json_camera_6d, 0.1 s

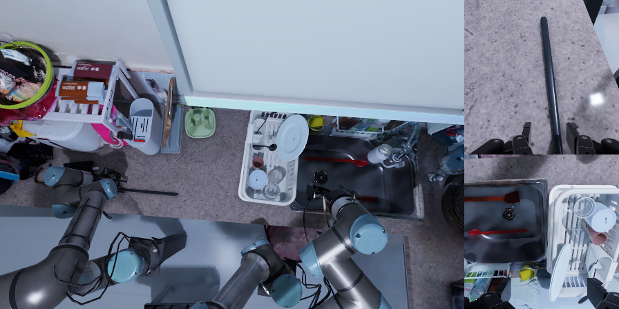R 308 104 857, 4 -24 97, -99 -13 1, 88. L -513 151 1219, 48 24 84, -16 97 -19, 45. Camera 1472, 0 -24 -97
{"right": {"position": [0.308, 0.104, 0.857], "rotation": [-0.120, 0.963, 0.242, -0.992, -0.126, 0.009], "gripper": 0.088}, "left": {"position": [-0.513, 0.151, 1.219], "rotation": [0.861, 0.041, -0.508, -0.157, 0.970, -0.188], "gripper": 0.045}}

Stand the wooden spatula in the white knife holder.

{"right": {"position": [0.308, 0.104, 0.857], "rotation": [-0.120, 0.963, 0.242, -0.992, -0.126, 0.009], "gripper": 0.088}, "left": {"position": [-0.522, 0.164, 1.223], "rotation": [0.864, -0.049, -0.500, -0.085, 0.967, -0.241], "gripper": 0.044}}
